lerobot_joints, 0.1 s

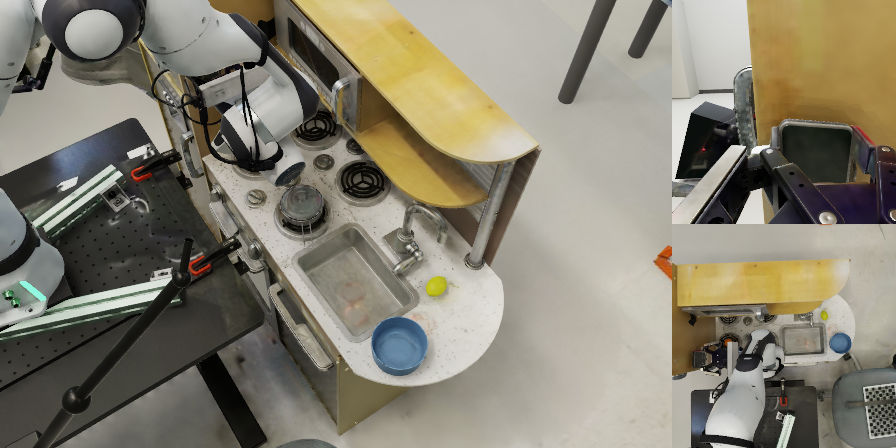R joints 2 41 -8 -121 85 83 19, 482 230 375, -4 100 2, 100 4 -3, 60. Camera 191 -794 1363, 28 46 -84, 86 -51 0
{"j1.pos": 2.3, "j2.pos": 40.6, "j3.pos": -7.9, "j4.pos": -120.9, "j5.pos": 85.3, "j6.pos": 82.6, "j7.pos": 19.5, "grip.pos": 68}

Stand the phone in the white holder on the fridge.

{"j1.pos": 2.4, "j2.pos": 42.9, "j3.pos": -7.5, "j4.pos": -118.8, "j5.pos": 85.3, "j6.pos": 82.5, "j7.pos": 18.5, "grip.pos": 23}
